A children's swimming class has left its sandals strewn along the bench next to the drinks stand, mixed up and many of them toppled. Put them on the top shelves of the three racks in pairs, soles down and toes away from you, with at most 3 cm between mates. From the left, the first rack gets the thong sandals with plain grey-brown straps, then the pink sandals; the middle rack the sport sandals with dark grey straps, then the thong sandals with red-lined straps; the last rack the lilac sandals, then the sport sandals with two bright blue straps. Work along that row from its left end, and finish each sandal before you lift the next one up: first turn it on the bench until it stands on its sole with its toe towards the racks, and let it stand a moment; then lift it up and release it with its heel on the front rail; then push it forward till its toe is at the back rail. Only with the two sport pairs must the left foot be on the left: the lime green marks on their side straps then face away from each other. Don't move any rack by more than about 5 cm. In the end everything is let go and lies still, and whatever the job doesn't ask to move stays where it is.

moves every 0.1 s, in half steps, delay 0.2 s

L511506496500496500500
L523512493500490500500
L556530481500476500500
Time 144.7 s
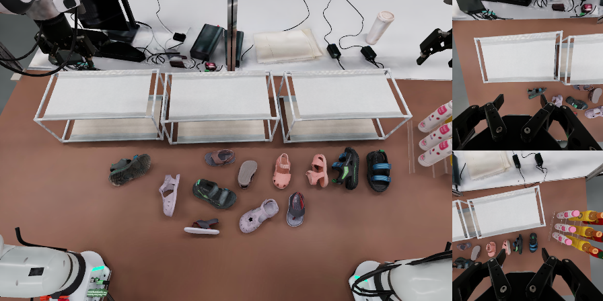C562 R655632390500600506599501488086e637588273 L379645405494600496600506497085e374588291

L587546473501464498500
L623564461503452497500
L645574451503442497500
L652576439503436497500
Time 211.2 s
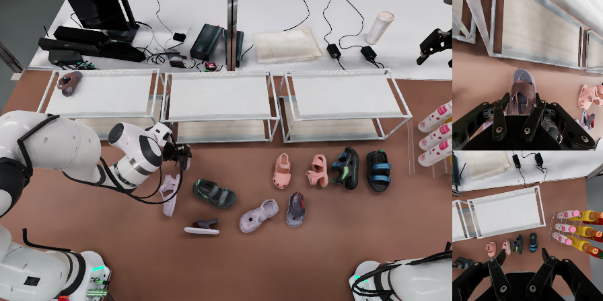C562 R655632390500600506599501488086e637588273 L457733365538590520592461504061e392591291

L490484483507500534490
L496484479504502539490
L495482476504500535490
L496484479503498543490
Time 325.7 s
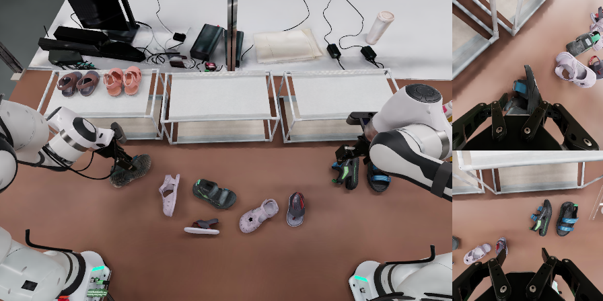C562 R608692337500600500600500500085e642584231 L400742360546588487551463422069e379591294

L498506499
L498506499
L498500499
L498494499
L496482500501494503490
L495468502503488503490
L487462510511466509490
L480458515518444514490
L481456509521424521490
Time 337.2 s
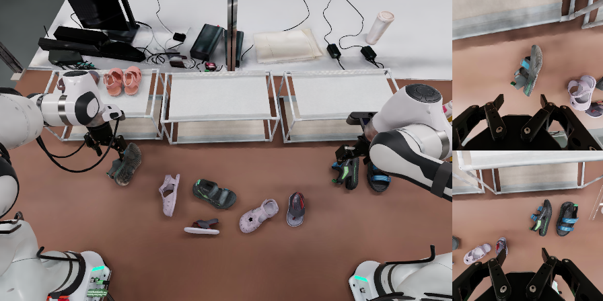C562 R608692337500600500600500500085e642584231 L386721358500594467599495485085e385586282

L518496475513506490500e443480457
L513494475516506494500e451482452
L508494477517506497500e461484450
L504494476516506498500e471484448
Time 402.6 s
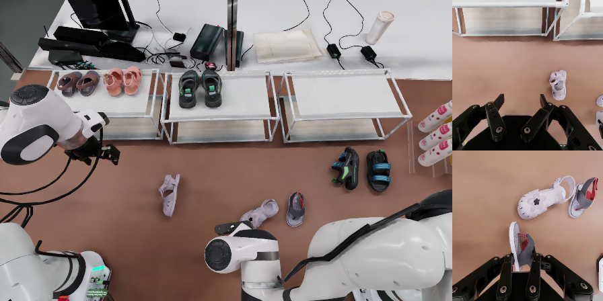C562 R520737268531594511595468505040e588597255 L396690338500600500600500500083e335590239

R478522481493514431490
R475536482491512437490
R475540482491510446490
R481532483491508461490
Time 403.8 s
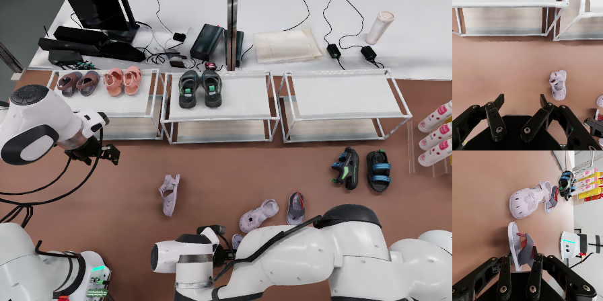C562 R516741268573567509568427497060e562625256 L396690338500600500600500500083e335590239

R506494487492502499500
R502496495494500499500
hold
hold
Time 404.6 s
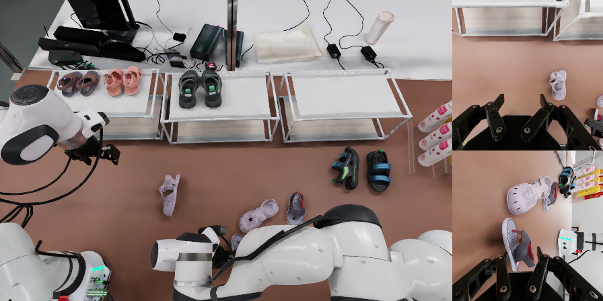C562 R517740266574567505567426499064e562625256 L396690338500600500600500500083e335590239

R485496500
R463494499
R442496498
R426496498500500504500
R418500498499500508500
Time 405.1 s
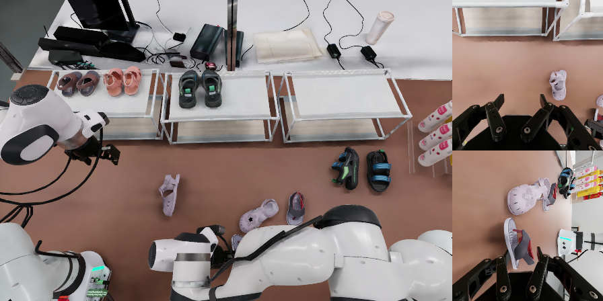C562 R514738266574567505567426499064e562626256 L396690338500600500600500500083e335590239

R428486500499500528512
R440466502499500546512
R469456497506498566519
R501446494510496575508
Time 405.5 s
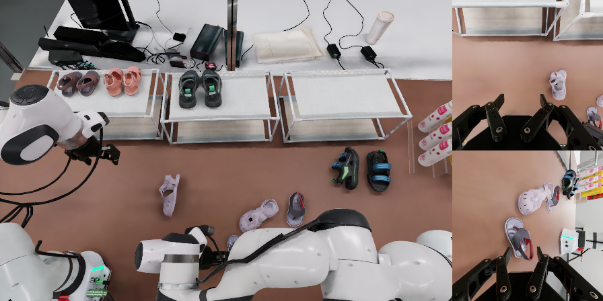C562 R502736265567574506575433500076e563625255 L396690338500600500600500500083e335590239

R533450491511498560507
R569468483521496562500
R584492478530494566500
R586514479534492566500
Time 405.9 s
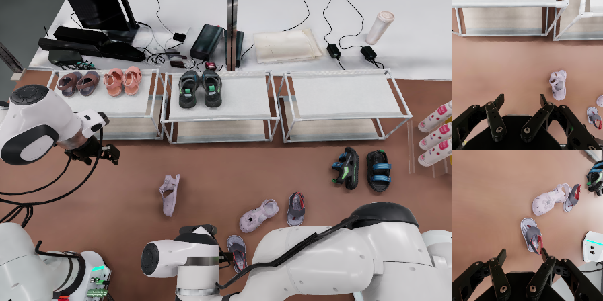C562 R497729264539592509592461500084e575608253 L396690338500600500600500500083e335590239

R589518472536488562500
R578510473527488547500
R557502480519490535500
R534496489510494522500
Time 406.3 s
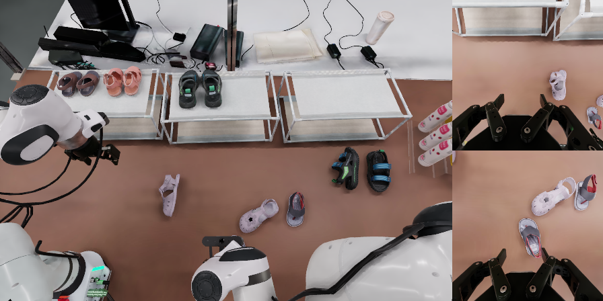C562 R506733261509596526600490500084e592594249 L396690338500600500600500500083e335590239

R514492498507496514500
R504492500504498511500
R501494498505498509500
R502494496505498509500
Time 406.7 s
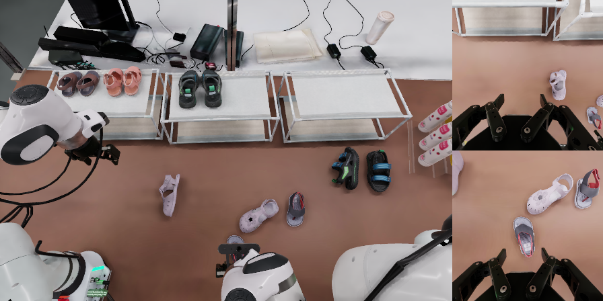C562 R510733261503596529600496502084e598591247 L396690338500600500600500500083e335590239

R502494495505498509500
R505494494504498506500
R504494495
R503494497
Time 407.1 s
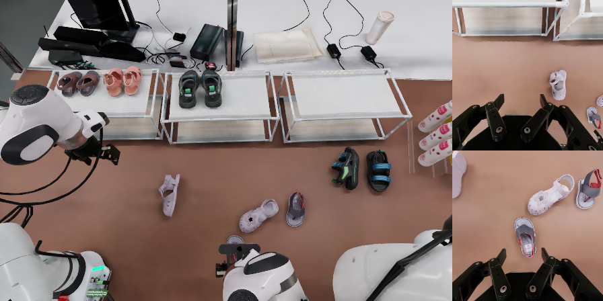C562 R510733260500595530600499502084e598590247 L396690338500600500600500500083e335590239

R501496498
hold
hold
hold
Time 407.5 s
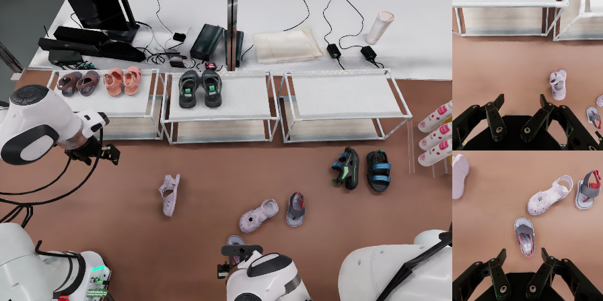C562 R511732260499595531600500503084e600590247 L396690338500600500600500500083e335590239

hold
hold
R497504501
R499504502
R499504502
R499504502
R499504502
R499504502
R499504502
R499504502
R497504501
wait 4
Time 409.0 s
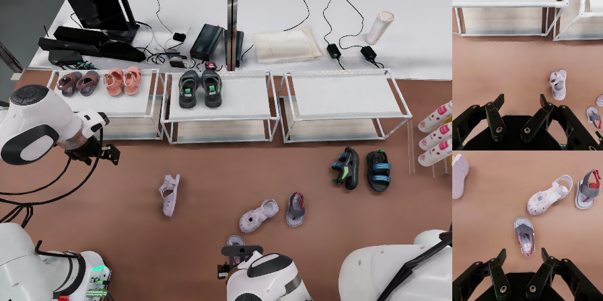C562 R511732260499595531600500503084e600590247 L396690338500600500600500500083e335590239

R496498500
R495498502
R495498502
R496498500
hold
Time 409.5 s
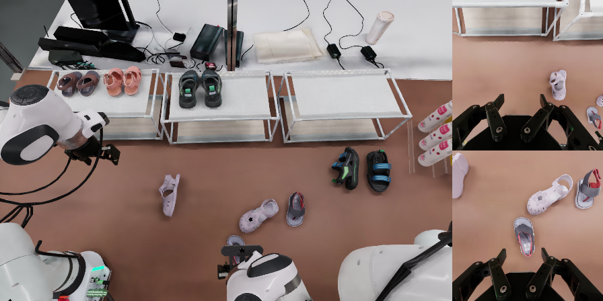C562 R511732260499595531600500503084e600590247 L396690338500600500600500500083e335590239

hold
hold
hold
hold
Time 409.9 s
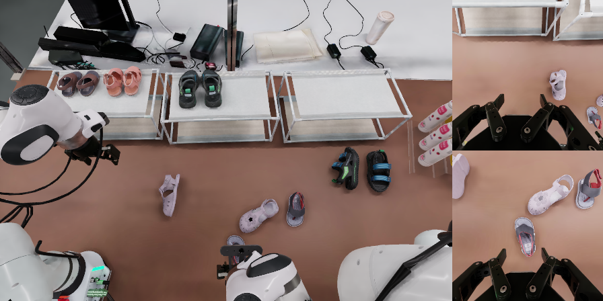C562 R510732260499595531600500503084e599590247 L396690338500600500600500500083e335590239

R502498505500494500500
R505498509500490500500
R507502518500480500500
R511506525500472500500
R513530530498474499500
R514552533498478499500
R512570532496486498500
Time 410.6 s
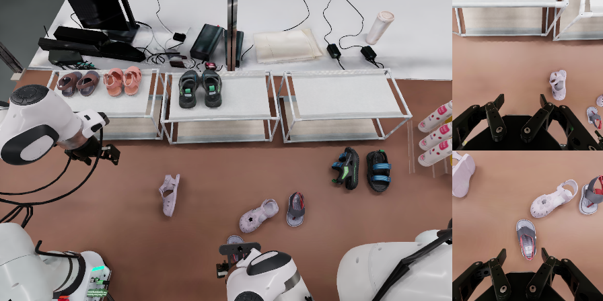C562 R510733263496595532599500511084e598590248 L396690338500600500600500500083e335590239

R507580527496490498500
R504572521496494500500
R499556517
R494534513
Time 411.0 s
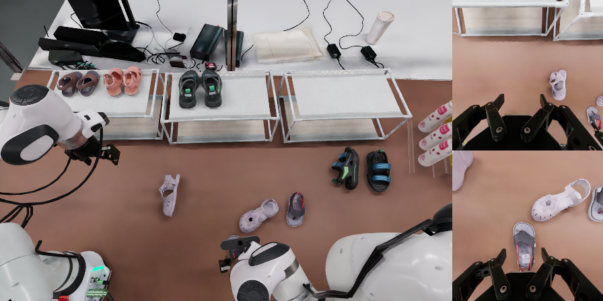C562 R512743267496595531599499517084e593593250 L396690338500600500600500500083e335590239

R492518507
R493506506
R494500504
R497498503
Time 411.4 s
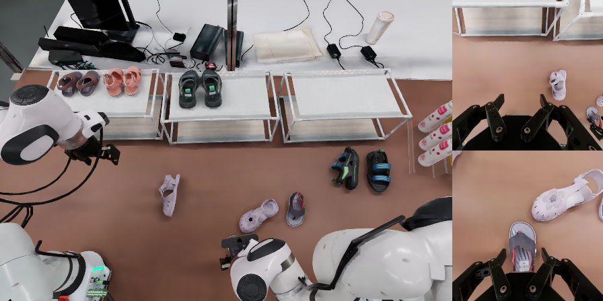C562 R511748268496595530598499518084e589596251 L396690338500600500600500500083e335590239

R498496504
R498498504501500503460
R498498504501500503460
R499498502501500503460
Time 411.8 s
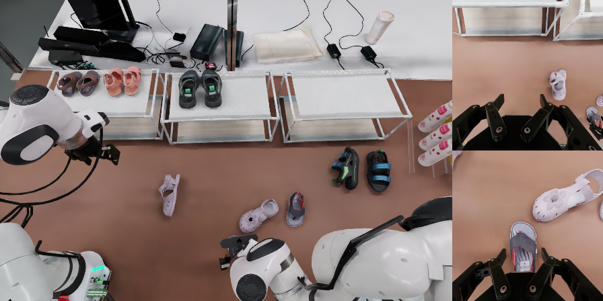C562 R511748269496595530598499518083e589596252 L396690338500600500600500500083e335590239

R500498500499500502460
R502498496500500500460
R504500495500500500460
R504500495500500500460
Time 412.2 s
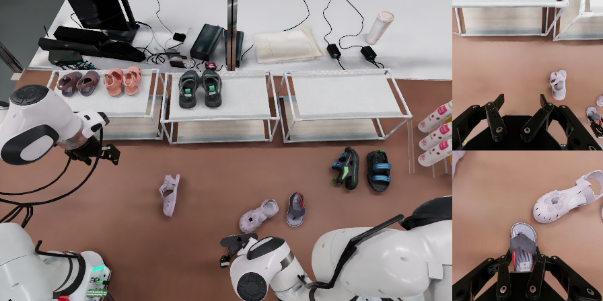C562 R510748270494595530598500518056e589596252 L396690338500600500600500500083e335590239

R506500496
R505500498
R504500500
R504500500
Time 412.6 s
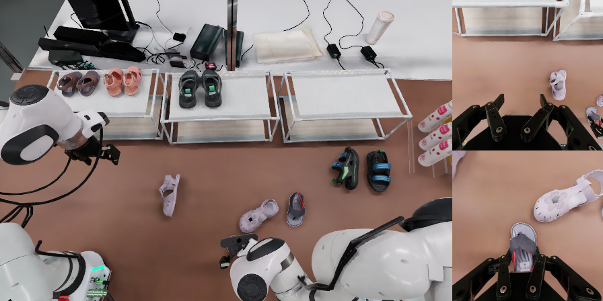C562 R510748269494595530598500518056e589596251 L396690338500600500600500500083e335590239

R504492500
R504486500
R504460500
R504436500
R505388502
R511350505
R516330527
R523328547
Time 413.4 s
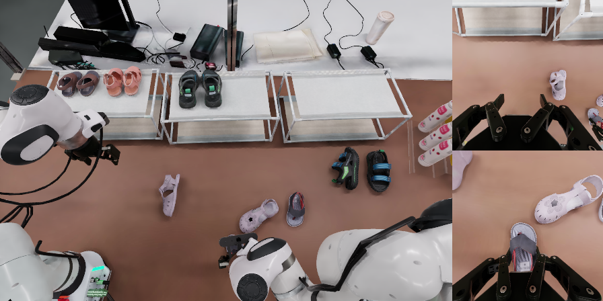C562 R508739269493595531599502517056e595593250 L396690338501600500600499500083e335590239

R530354586498500495490
R532382611496502494490
R529412640494504495490
R526432658494504495490
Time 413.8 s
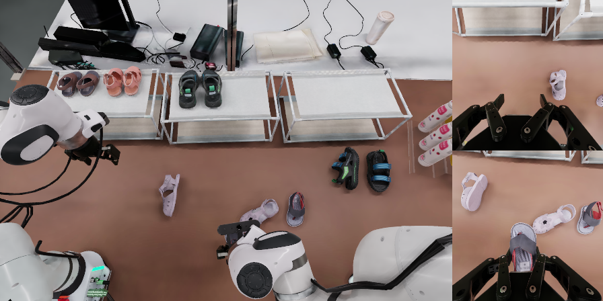C562 R509717280493594532599502516056e609586250 L396690338501600500600499500083e335590239

R518440670494504495490
R511442671494504495490
R505442671494502495490
R501444669492502494490
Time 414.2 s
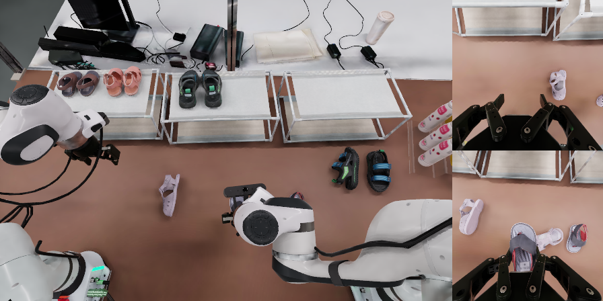C562 R514708306495595532599502512056e614585253 L396690338501600500600499500083e335590239

R496450671492502494490
R492454674491502496490
R488458674491502496490
R487458676491502496490
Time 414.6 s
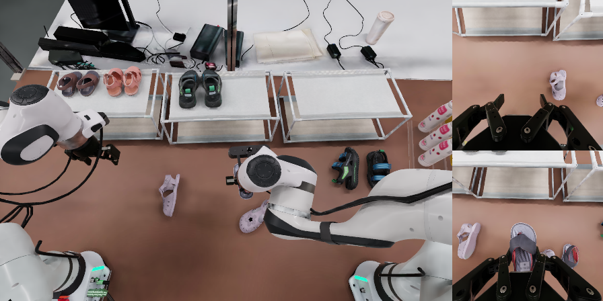C562 R517699332496595531600501508056e612586258 L396690338501600500600499500083e335590239

R486460678491502496490
R484460677491502496490
R483470681490502498490
R480480682490500498490
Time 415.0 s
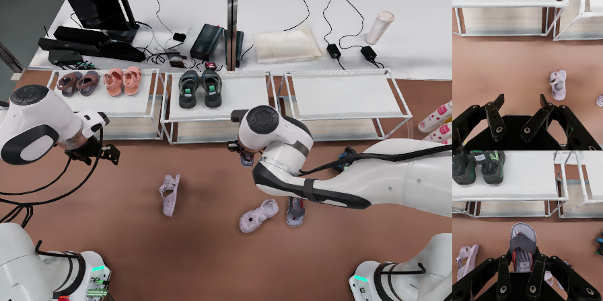C562 R519692359498595531600500504056e606591266 L396690338501600500600499500083e335590239

R477496683489498500490
R475510684489498500490
R471522667491496500490
R471526649491496500490
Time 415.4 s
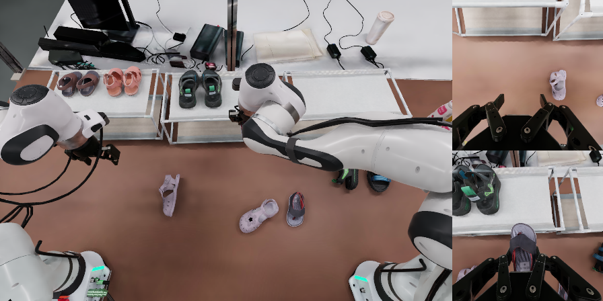C562 R520689386500595530600499501056e597600278 L396690338501600500600499500083e335590239

R469524609490494502490
R468516576489494504490
R470506542489492504490
R475498517491492505490
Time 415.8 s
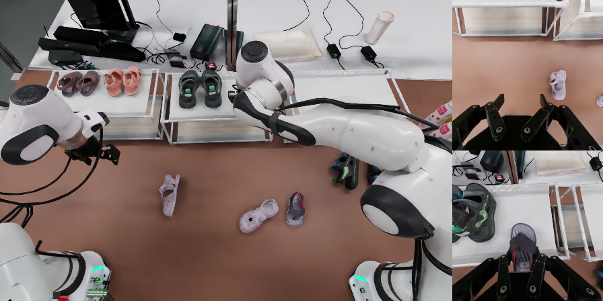C562 R520693405503595530600498499056e590611290 L396690338501600500600499500083e335590239

R479494504490492507490
R482496496489492506490
R485498493489492506490
R487500494489492506490
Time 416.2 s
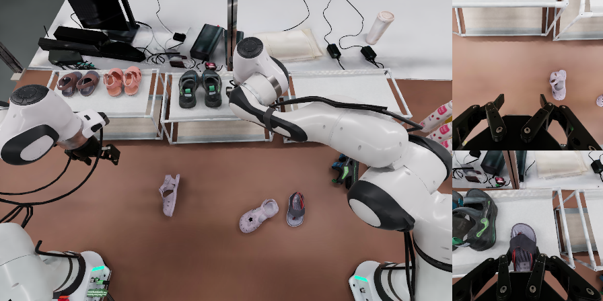C562 R518693408503595531600497500056e589616293 L396690338501600500600499500083e335590239

R489500500491494505490
R492500503495496502490
R494500504
R495500502
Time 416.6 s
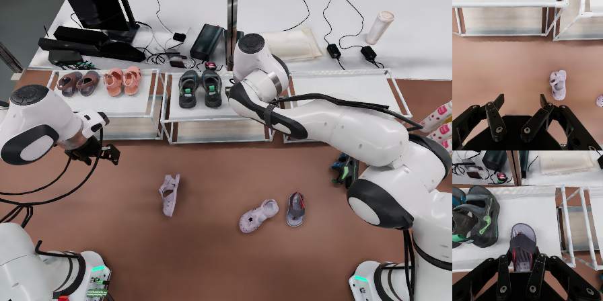C562 R517693407500596527600499502056e589617294 L396690338501600500600499500083e335590239

Re505498502
hold
R505498498
R510496502
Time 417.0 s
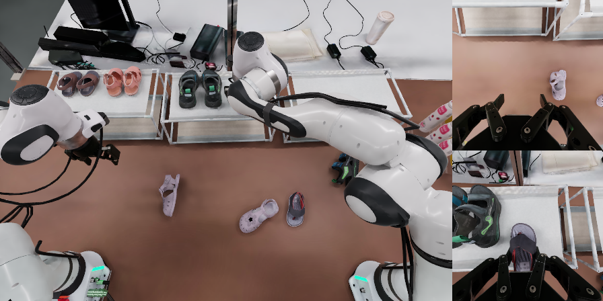C562 R515694407499597525600501503056e589619296 L396690338501600500600499500083e335590239

R510496502
R507496499
R505496498
R503498497
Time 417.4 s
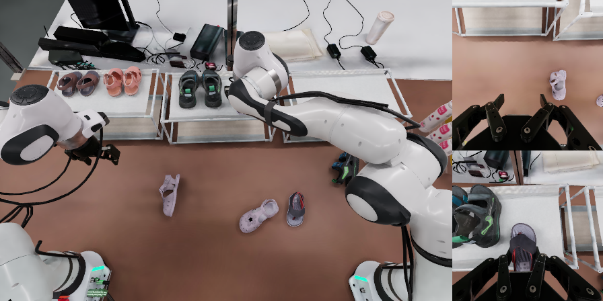C562 R516694408499597526600500503056e589619296 L396690338501600500600499500083e335590239

R503498497
R503498497
R503498497
R503498497
